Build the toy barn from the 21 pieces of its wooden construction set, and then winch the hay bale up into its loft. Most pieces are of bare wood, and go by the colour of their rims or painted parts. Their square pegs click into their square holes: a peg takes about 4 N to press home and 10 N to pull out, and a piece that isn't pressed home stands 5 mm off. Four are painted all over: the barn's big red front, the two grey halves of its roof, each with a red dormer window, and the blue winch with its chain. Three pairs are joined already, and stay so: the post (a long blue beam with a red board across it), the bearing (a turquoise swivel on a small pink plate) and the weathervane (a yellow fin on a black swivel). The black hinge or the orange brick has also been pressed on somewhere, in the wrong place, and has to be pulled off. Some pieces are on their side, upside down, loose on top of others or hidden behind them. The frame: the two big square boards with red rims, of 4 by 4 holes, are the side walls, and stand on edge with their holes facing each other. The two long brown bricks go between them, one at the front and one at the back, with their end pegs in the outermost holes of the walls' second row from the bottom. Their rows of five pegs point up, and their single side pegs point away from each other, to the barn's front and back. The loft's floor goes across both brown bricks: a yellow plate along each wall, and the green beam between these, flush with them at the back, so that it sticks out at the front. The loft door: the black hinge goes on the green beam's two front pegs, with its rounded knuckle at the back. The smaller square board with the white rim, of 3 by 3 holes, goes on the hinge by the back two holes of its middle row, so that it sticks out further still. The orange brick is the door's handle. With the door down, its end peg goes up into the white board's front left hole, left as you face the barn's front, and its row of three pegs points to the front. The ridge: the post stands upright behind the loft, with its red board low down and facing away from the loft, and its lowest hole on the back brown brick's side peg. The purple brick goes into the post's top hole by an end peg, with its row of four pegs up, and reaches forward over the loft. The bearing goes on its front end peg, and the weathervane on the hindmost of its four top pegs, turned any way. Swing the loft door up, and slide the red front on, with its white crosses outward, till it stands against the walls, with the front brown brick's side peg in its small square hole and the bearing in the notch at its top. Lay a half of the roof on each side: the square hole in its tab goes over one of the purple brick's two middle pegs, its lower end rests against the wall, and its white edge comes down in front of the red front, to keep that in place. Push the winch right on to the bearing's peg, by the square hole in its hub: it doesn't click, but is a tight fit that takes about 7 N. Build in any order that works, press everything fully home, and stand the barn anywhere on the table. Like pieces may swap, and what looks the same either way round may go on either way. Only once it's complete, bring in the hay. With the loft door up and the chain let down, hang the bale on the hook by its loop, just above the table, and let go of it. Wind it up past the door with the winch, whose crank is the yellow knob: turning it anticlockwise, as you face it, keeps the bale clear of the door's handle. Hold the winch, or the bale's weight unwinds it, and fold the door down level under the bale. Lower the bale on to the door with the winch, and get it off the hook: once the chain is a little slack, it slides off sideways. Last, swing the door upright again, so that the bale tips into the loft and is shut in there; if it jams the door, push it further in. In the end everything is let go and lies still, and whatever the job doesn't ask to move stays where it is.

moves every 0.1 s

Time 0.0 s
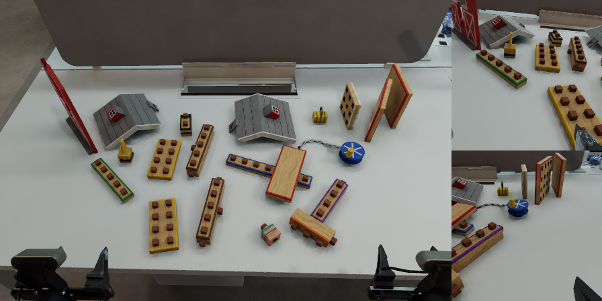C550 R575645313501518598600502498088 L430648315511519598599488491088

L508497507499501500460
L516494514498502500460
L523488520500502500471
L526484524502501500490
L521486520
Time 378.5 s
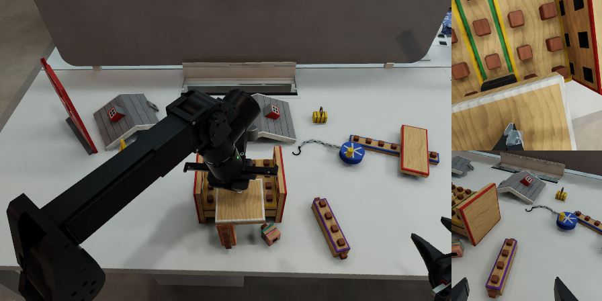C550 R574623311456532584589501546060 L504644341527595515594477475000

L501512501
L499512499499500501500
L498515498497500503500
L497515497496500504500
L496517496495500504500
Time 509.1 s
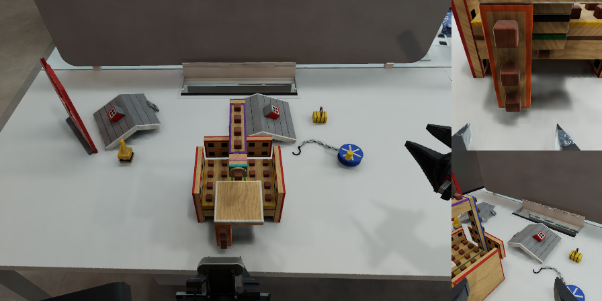C550 R573602339437515576578506563059 L494668318505524597600498496061

R508509480500505495500
R506512481499505495500
R506516475499506494500
R506518469498507494500
R505512481499504495500
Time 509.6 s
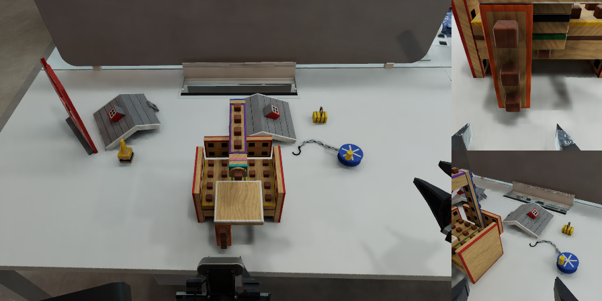C550 R575609327445523581583505555059 L494668318505524597600498496061

R503514482499504496500
R502517478499505495500
R502517477499505495500
R502515482499504495500
R502513486499503496500
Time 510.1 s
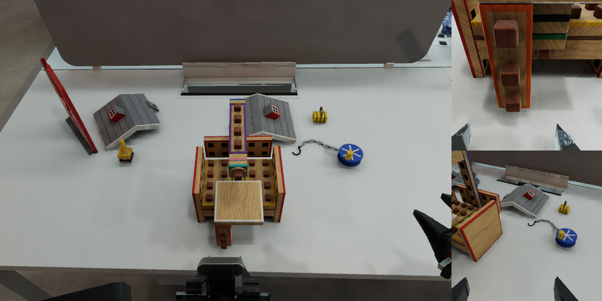C550 R575617317452529583587504549059 L494668318505524597600498496061

R501510489499502496500
R501508491500501497500
R501506493501501497500
R501505494
R501504495501501497500
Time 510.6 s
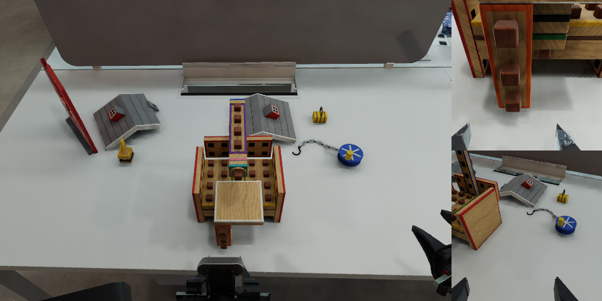C550 R574622313455532583588504546059 L494668318505524597600498496061

R500503495
R501503495
R501503496501501498500
hold
hold
